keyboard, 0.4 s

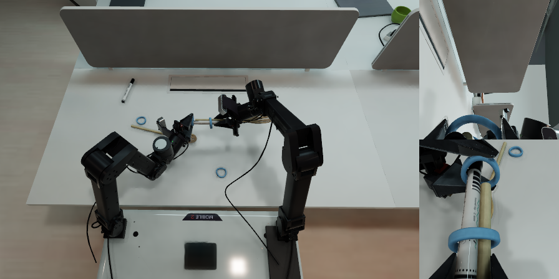R 29 828 533, -84 54 0, 1 1 100, 25. L -72 824 538, 47 0 88, 0 -100 0, 41. Camera 966, 0 88 48, 100 0 0

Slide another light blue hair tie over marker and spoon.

R> x25 L> d19 s1 x41
